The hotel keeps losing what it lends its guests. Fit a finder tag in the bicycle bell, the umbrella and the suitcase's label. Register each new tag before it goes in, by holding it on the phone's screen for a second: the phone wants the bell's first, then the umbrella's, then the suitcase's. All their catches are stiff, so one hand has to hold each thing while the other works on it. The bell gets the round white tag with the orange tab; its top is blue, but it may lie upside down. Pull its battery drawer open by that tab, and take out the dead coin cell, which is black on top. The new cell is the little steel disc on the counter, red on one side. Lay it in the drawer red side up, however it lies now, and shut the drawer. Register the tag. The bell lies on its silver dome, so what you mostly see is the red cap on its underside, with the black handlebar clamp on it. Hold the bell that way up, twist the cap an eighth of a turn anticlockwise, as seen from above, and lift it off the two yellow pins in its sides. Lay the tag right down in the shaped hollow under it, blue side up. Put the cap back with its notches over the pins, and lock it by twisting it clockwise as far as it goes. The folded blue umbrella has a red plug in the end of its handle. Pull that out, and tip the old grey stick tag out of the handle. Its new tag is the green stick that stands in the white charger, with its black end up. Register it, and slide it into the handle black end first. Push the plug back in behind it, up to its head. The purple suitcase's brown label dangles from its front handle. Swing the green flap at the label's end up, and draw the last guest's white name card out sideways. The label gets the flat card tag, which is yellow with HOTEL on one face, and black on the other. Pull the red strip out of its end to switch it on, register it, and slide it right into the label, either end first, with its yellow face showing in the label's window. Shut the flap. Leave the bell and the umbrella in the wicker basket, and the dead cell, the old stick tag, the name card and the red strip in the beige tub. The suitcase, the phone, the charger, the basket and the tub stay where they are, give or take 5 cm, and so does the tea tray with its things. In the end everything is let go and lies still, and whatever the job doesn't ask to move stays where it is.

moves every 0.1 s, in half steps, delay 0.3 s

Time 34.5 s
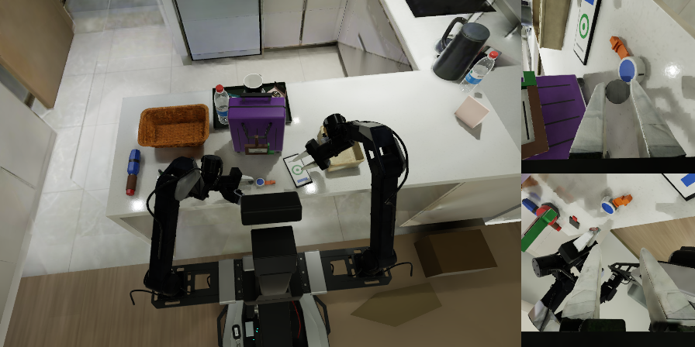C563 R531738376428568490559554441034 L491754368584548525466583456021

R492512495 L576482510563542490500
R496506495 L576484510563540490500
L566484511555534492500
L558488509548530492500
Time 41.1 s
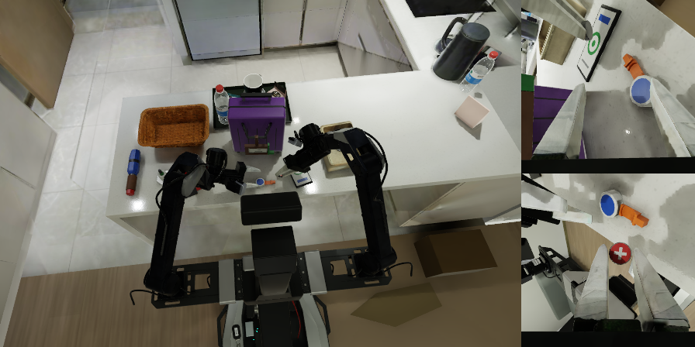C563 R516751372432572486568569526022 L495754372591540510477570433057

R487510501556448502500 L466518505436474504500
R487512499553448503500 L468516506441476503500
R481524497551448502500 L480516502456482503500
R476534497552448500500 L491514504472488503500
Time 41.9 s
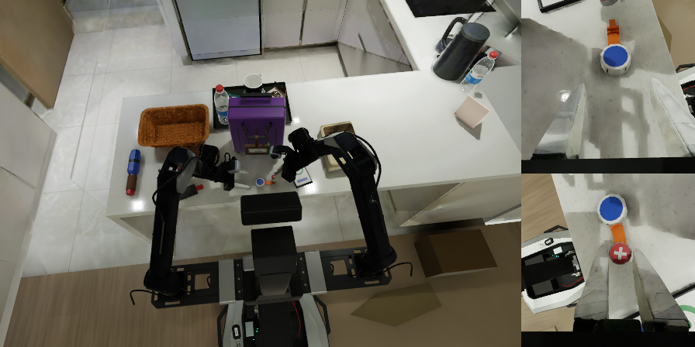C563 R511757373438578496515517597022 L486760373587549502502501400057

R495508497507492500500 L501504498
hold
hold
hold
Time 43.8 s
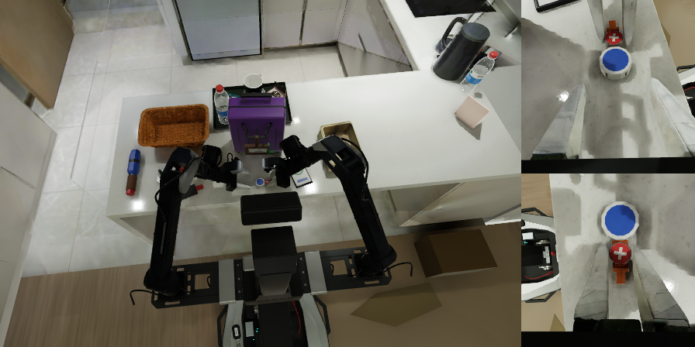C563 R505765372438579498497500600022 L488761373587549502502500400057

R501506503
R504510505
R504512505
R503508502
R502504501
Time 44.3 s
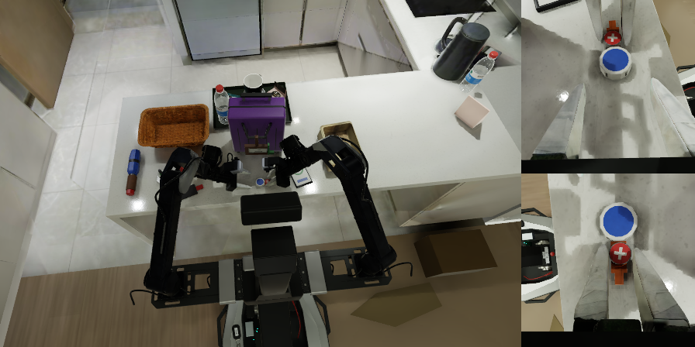C563 R505765373438579498497500600022 L488761373587549502502500400057

R503504499
R503504499
hold
R503504499
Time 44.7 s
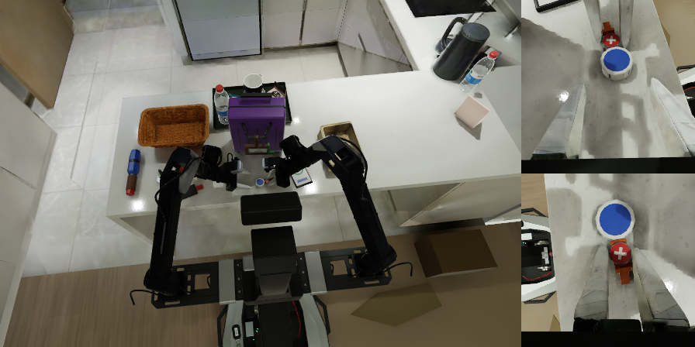C563 R505766373438578498497500600022 L488761373587549502502500400057

hold
R500502500500500500515
R500502500500500500515
R500502500500500500510
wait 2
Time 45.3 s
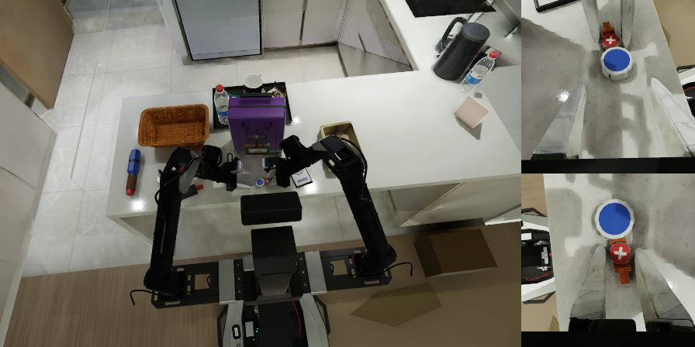C563 R505766373438578498497500600030 L488761373587549502502500400057

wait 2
L515508498500486500500
L532518494502472501500
L529514485502482501500
R511500502498494499500 L525514483500494500500
R519500503498488499500 L519516496500494500500
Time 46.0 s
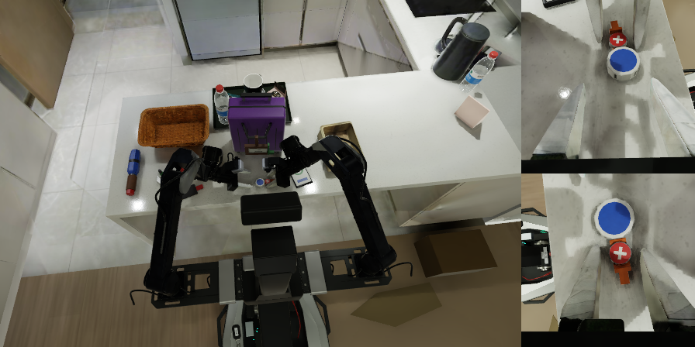C563 R505766373438578498497500600036 L489762374587549509510499401057

R522498507498488499500 L521514501
R516498508498490499500 L519516496499498502500
R508498503 L511512498
R508498503500496500500 L511506502
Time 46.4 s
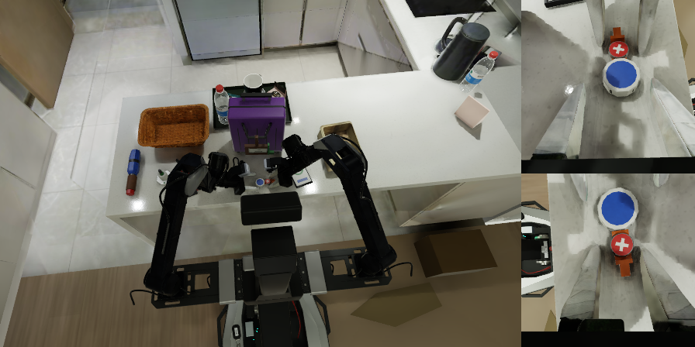C563 R507767373439579495491500600036 L494765373586549516518501402057

R510498504500492500500 L512504503
R511498505500492500500 L514506504
R512498507499492502500 L516504505
R510498504497494501500 L511504505501500498500
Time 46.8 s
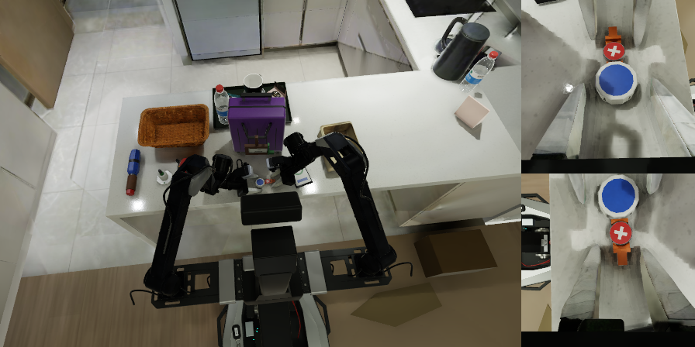C563 R510767374440580491486500599036 L496767372585550516519499402057

R505500503498498499464 L506504502501500498460
R499498502500500500464 L502504501500500500460
R498498499500500500478 L500504500500500500460
R498498499499500502493 L500504500500500500465
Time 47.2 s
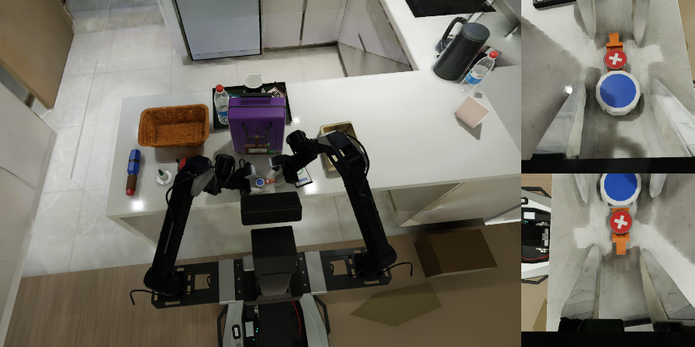C563 R512767375441580488481500598029 L499768373585549516518500402051

R498500499499500502493 L498504499499500502465
R498500499500500500493 L498504499499500502465
hold
hold
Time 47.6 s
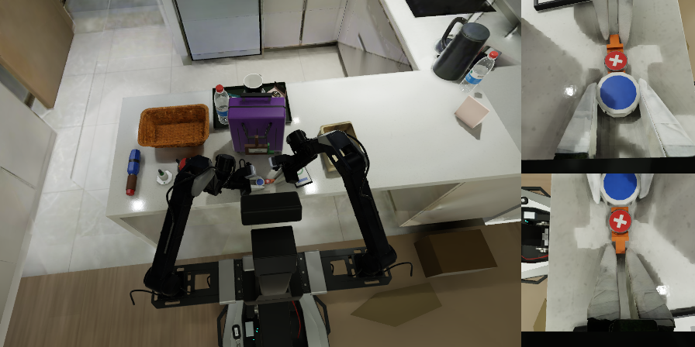C563 R512767375441580488481500598008 L499767373586549516518500402035

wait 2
R485500498
R473500495
R474500496
R473500495
R474500496
R473500495
R479500496
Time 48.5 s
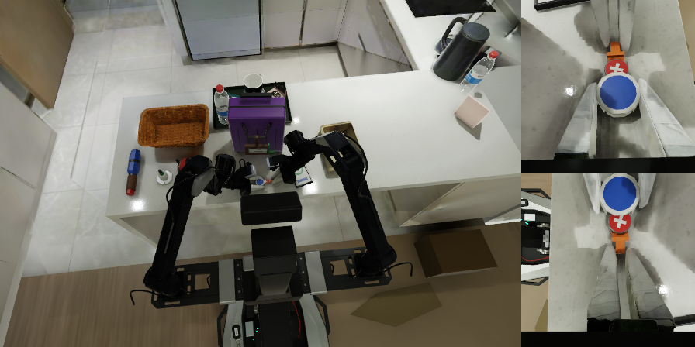C563 R510767374441580488482501598008 L499768373586549516518500402035

R481500497
R479502496
R475502494
R477502495
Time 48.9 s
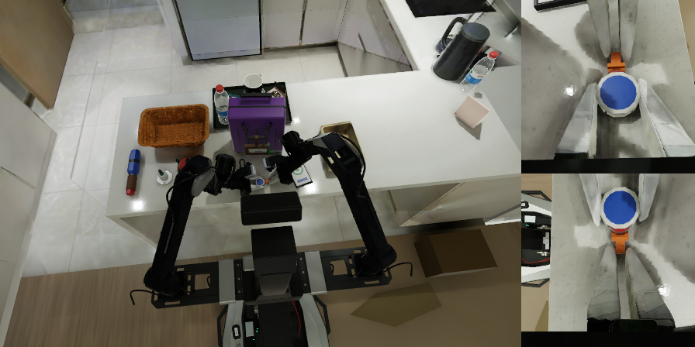C563 R507767374441580488482501598008 L499768373586549516518500402035

R483502497
R489502498
R490502496
R490502496
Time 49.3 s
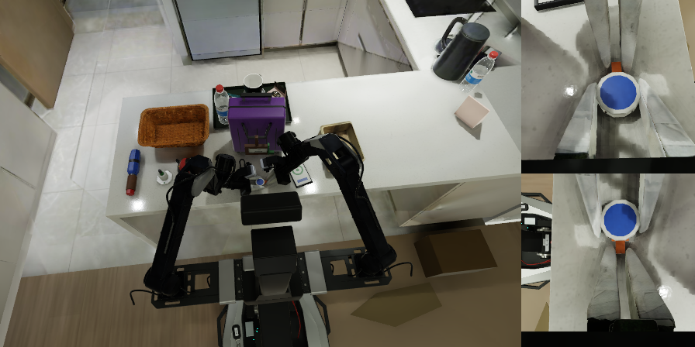C563 R504766373441580488482501598008 L499767373586549516518501402035

R492502497
R492502497
R492502497
R493502496
R493502496
R493500496
R493502496
R495502497
R495500497
R493502496
R493502496500498500523
R493502496500498500523
R498500496500498500517
R507496504
R505496503
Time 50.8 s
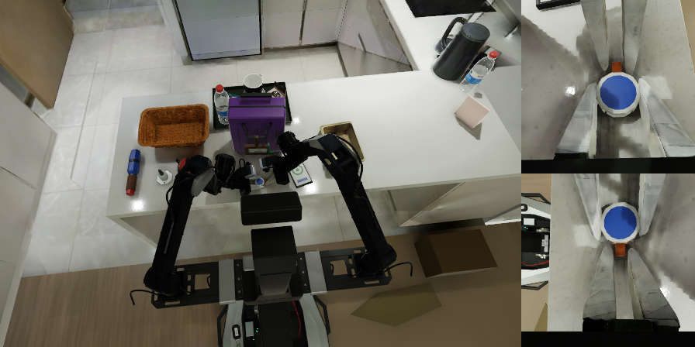C563 R503767373441580488481500598020 L499767373585549517519501402035

R505498503
R503498502
hold
hold
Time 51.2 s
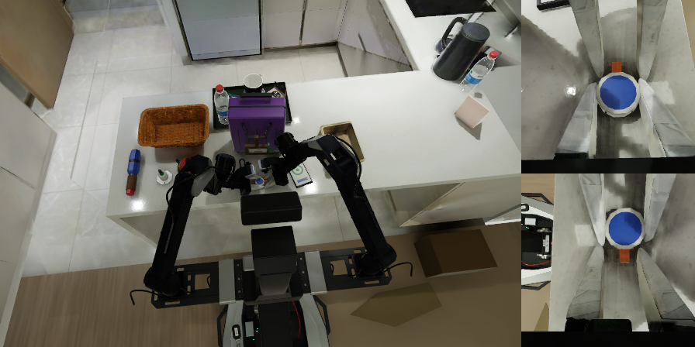C563 R502767373441580488481501598029 L499767374585549517519501402035

R513476506
R525456509
R541432514501506503500 L499486497
R551422516501510503500 L498470496
R581434530504532509513 L517454506500496500490
R604450545504552517513 L538444522504490498490
R628464553503564518520 L585456537508484495490
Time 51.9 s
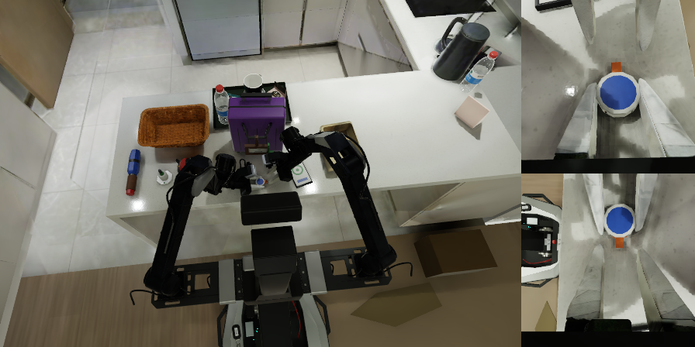C563 R507758374440579489482500598029 L499767373585550516518500402035

R630468552504566517513 L618472549509478494490
R628470548505564518513 L637478549509476494490
R627468550507564519506 L638480545506476494490
R614472544505558518500 L621456544506480494490
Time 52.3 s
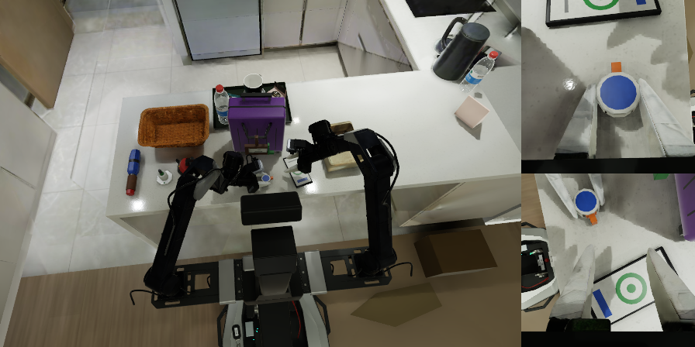C563 R526747384432572514517497599050 L508763376582552524529498404035

R600476537505550515500 L606438541507484493490
R569484525504536509500 L571440533509490494490
R547492516501524506500 L542456524509494494490
R521498504499510502500 L514486516503496495490
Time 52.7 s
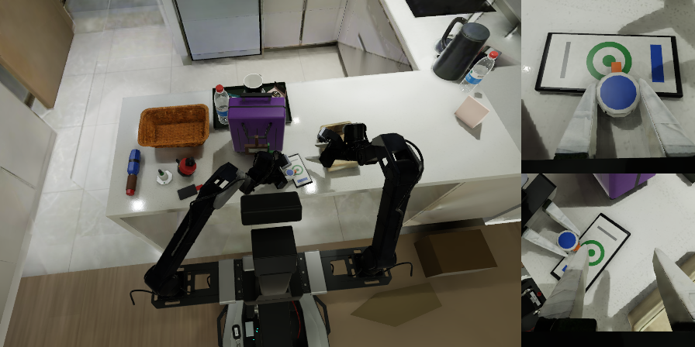C563 R549740394435562545556498583059 L531763383577553536544498410035

R509502501 L500502512
R503504499 L496500510
R503504499 L498488511
R503504499 L500480512505498496490
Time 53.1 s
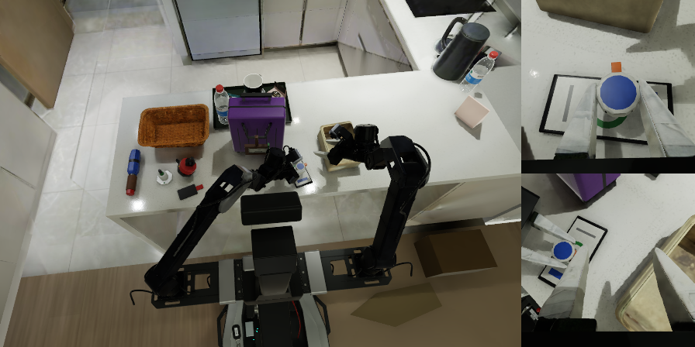C563 R556738396439558554566500575059 L539759386577550541547499412035

R503504499 L500476512505498496490
R503504499 L500476512503498495490
L498476511503500495490
L499480509
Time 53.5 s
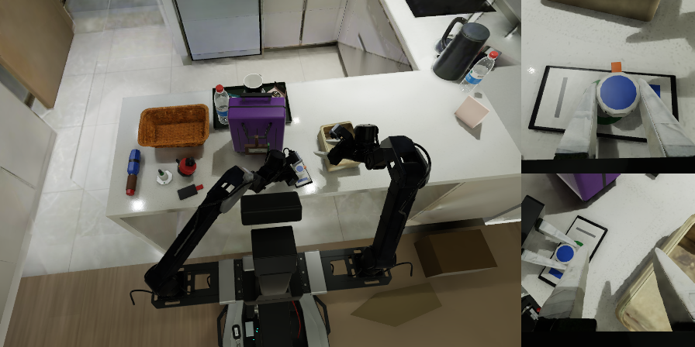C563 R556738396439559554566500575059 L539762385576551540547499412035

L498486506
L501494503
hold
hold
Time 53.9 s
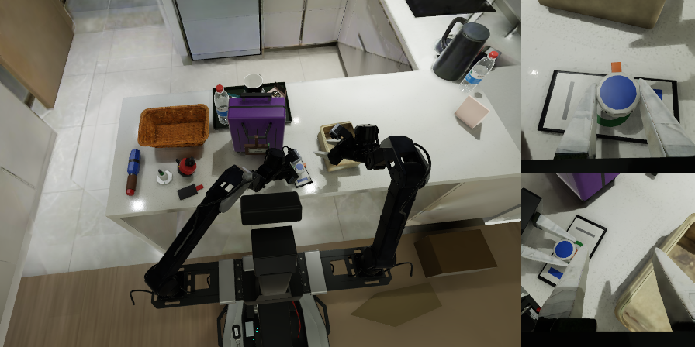C563 R556738396440559554566500575059 L539759387577549541548499412035

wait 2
L499514502
L497526505503500499490
L496528507
L496528502
L498520499
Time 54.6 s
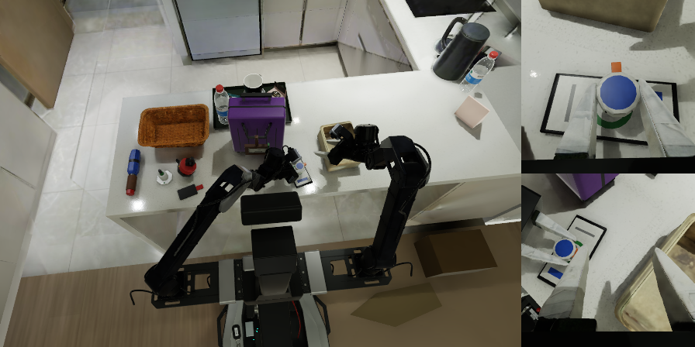C563 R556738396440559554566500575059 L539759387577548542548500412035

L501516498
L502512501
L500512500
L500512500
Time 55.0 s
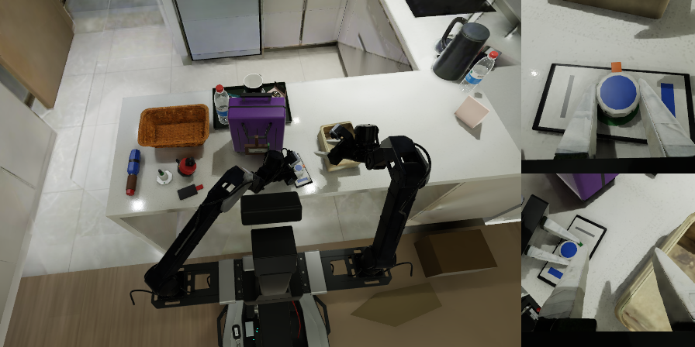C563 R556738396440559554566500575059 L538764388577548542548500412035

L500518500
L500514500
L500508500
L498508499
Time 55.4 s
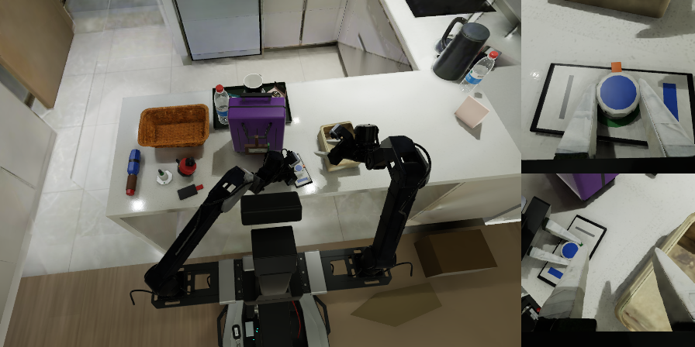C563 R556738396440559554566500575059 L538765388577548542548500412035

L498508499
L498508499
L498508499
L498506499
L498506499
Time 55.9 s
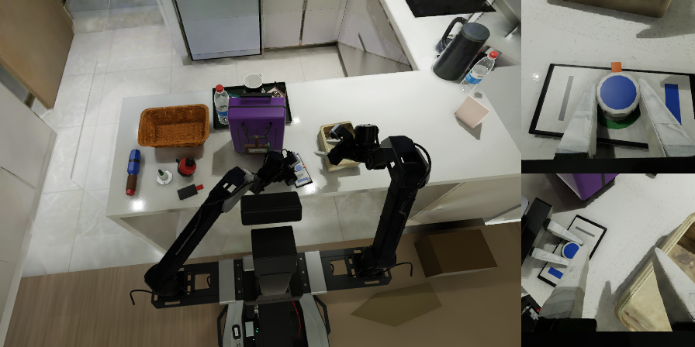C563 R556738396440559554566500575059 L539765388578547543548500412035

L498506499
L498506499
L499504497
hold
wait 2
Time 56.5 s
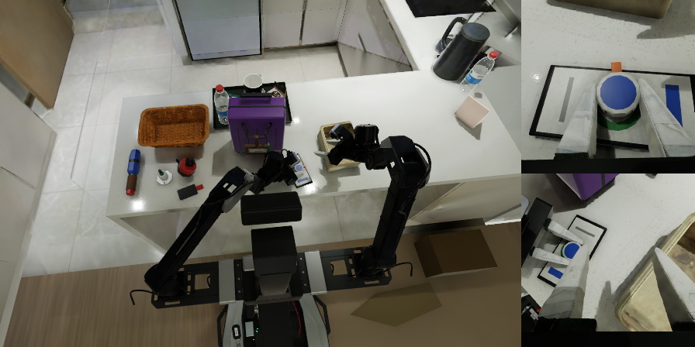C563 R556738396440559554566500575059 L539765389578546543548501412035

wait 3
L500486496
L502472494499502502490
L479456492
L457446494
L415452484503502495490
L380466481506502494490
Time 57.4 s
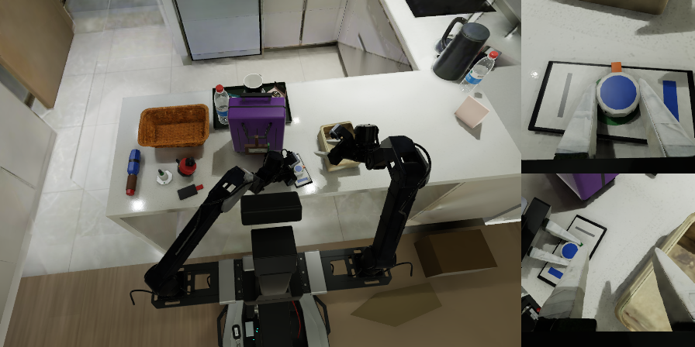C563 R556738396440559554566500575059 L538765387577549541547500412035

L356488473
L355492467500500500490
L360492463500502500490
L359484468502502497490
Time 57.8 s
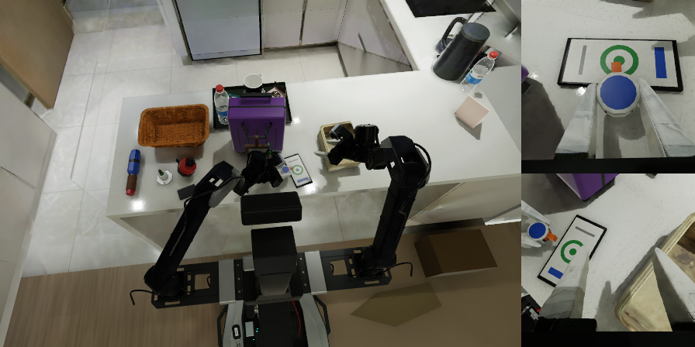C563 R556738396440559554566500575059 L521759382579547539545500410035

L358484469502502497490
L357488468
L358488469501500498490
L361488469
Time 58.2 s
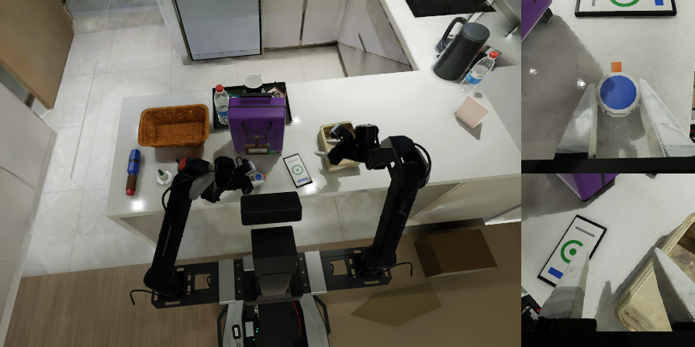C563 R556738396440559554566500575059 L494760374580548536541499409035

L377494477
L396500481500498500490
L442522491
L475542503
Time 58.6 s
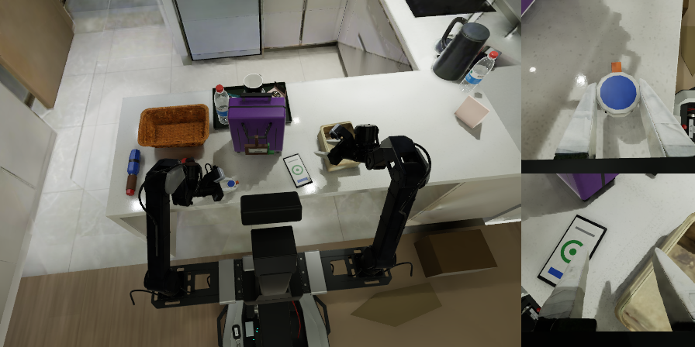C563 R556738396440559554566500575059 L468760367581548534539500408035

L496540507
L500530507
L501508510
L499502509
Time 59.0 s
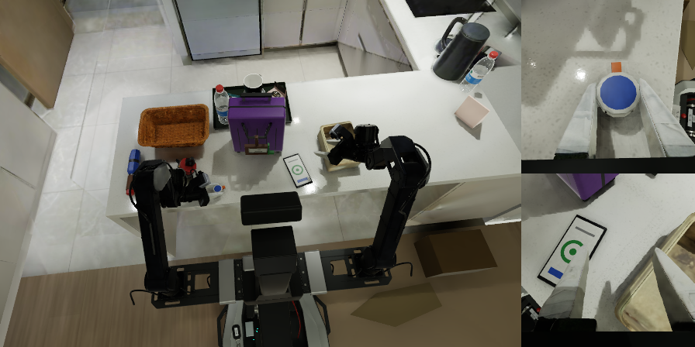C563 R556738396440559554566500575059 L457766364581548534539498408035

L497502508
L497502508
L498500506
L500500504
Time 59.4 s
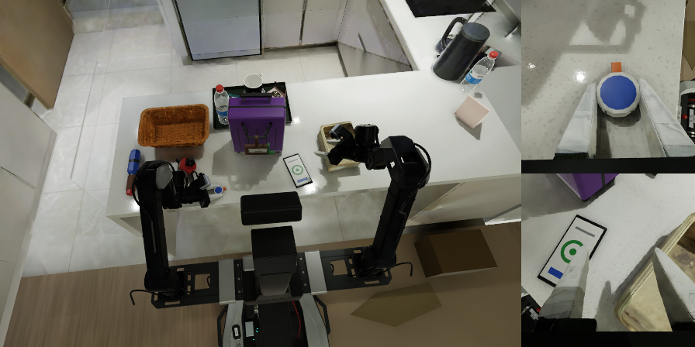C563 R556738396440559554566500575059 L458767364582547534539499408035

hold
hold
hold
L500500500502500501521
L499500502502500501521
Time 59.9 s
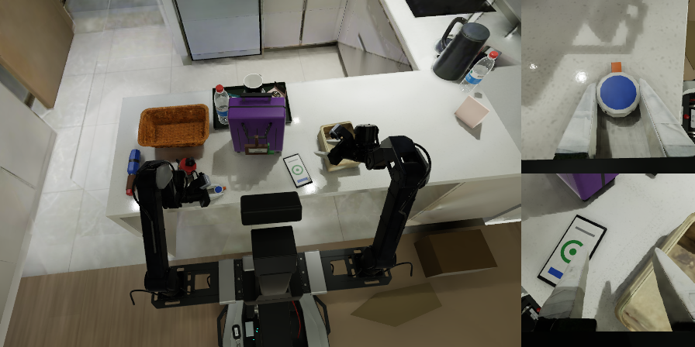C563 R556738396440559554566500575059 L457767365581547534539500408035

L500500500500500500518
hold
hold
hold
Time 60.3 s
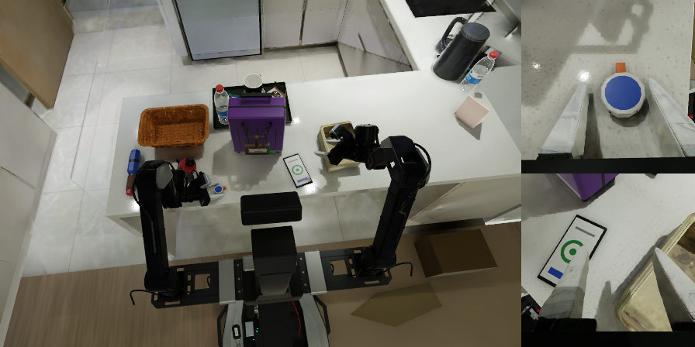C563 R556738396440559554566500575059 L457767366581547535539501408053

hold
L488480493
L477458488
L458434499499500516500
L448416519501502532500
L452412545498506551492
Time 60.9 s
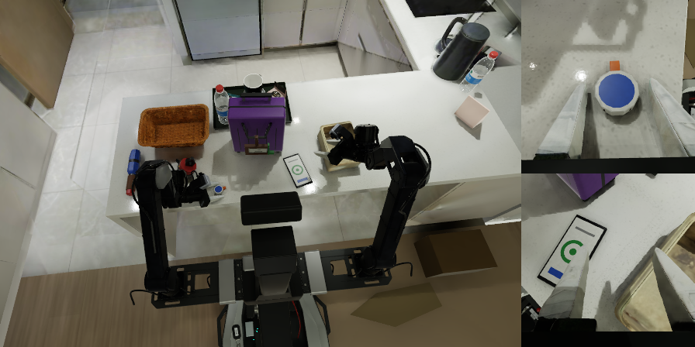C563 R556738396440559554566500575059 L456767364581548533539499408055

L459420561496510566492
L463426566492514576490
L464426567491516577494
L464424572494516577494
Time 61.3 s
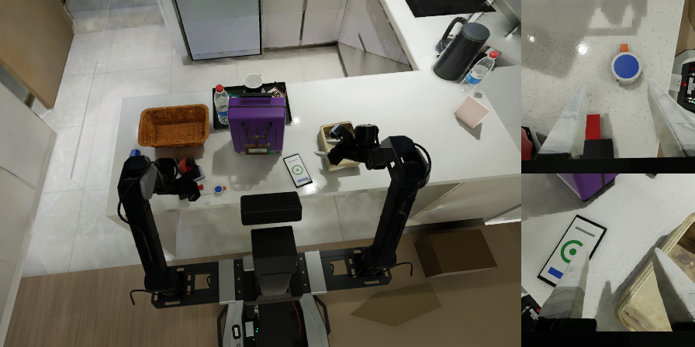C563 R556738396440559554566500575059 L446756366566570528536503407050

L466426573492514576500
L470434566493514571500
L469438563491514570500
L477452552495510553500
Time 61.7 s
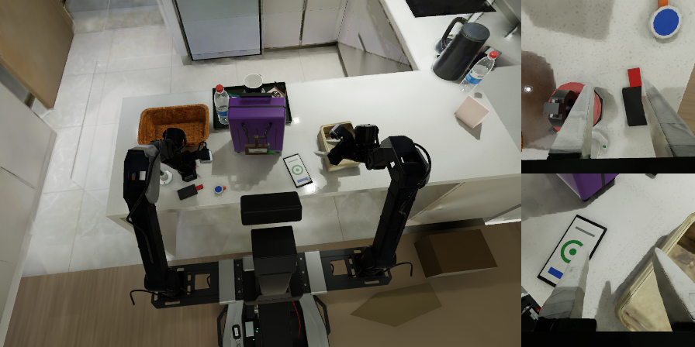C563 R556738396440559554566500575059 L438745376523596516525510404041

L482466543498508541500
L489488529501504522500
L495504518504500505500
L496504507
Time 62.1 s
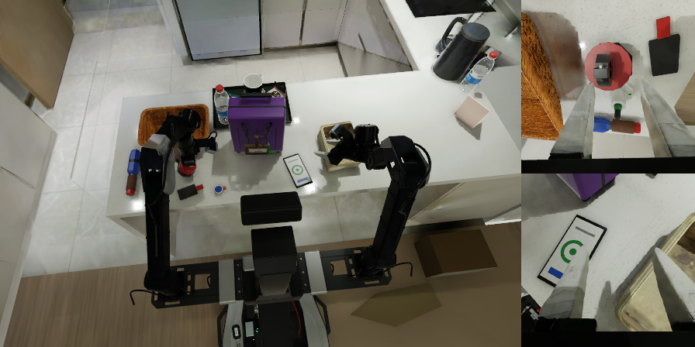C563 R556738396440559554566500575059 L431737384486599509514511402040

L497498505
L500494504
L501492506
L501492506
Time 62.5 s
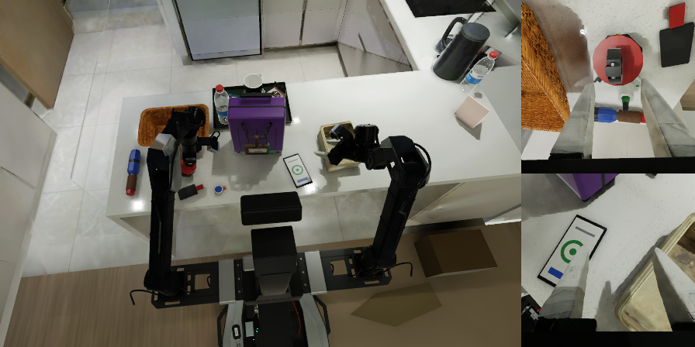C563 R556738396440559554566500575059 L430739386480598508512510401040

L500492504
L500494504
hold
hold
hold
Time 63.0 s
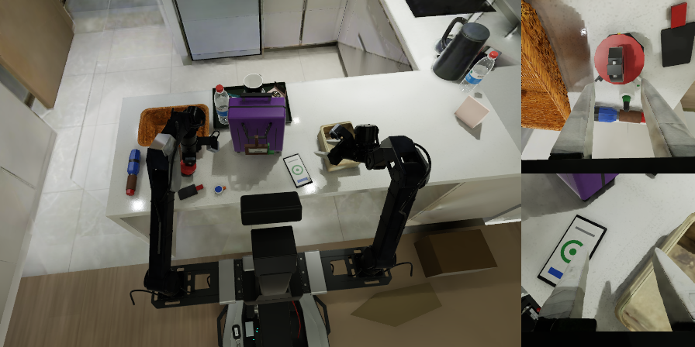C563 R556738396440559554566500575059 L430738386480598509512512401040

L496522500
L492538497
L492534495
L493530496
L496528500
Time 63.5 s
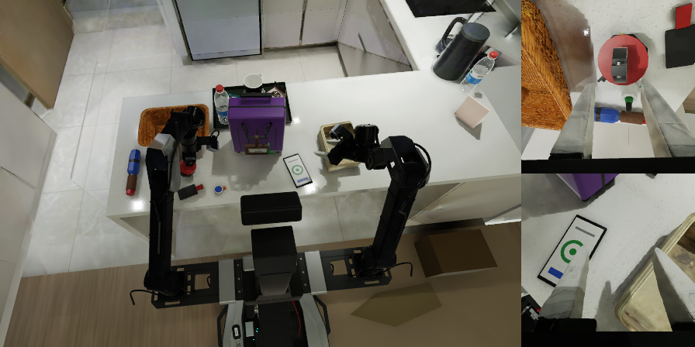C563 R556738396440559554566500575059 L430739387480597511512513402040

L496528500
L497524498
L497514498
L498512499
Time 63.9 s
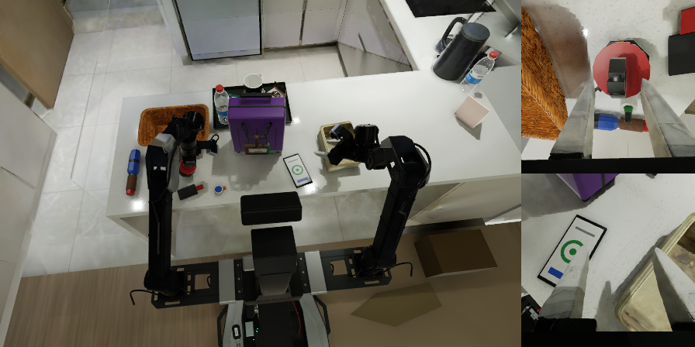C563 R556738396440559554566500575059 L429745387480597510513513402040

L497514501
L497516501
L496518500
L498514499
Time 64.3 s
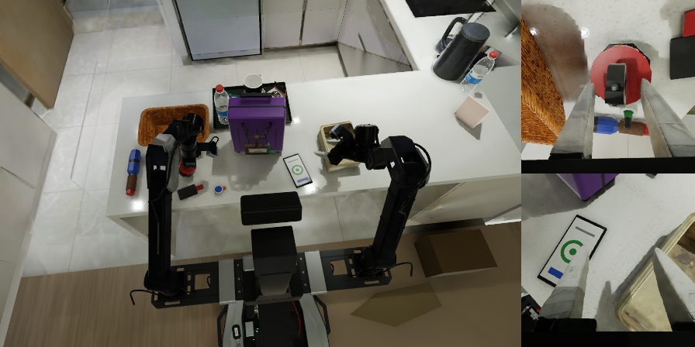C563 R556738396440559554566500575059 L428748387480597510513513402040

L500510500498502499460
L501504498498502499460
L500502500498500499473
L501504506500498500487
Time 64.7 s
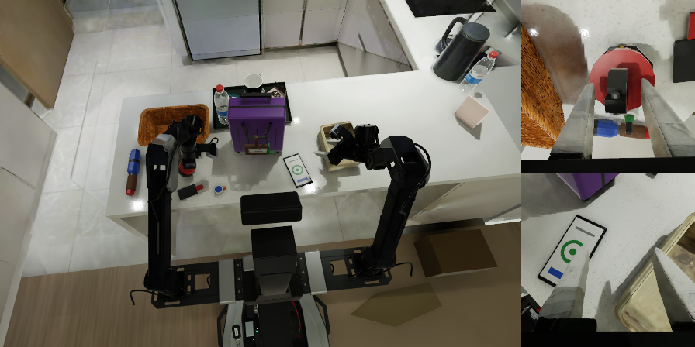C563 R556738396440559554566500575059 L428750387480597510512513402033

L500504500500500500487
L500504500500500500487
hold
hold
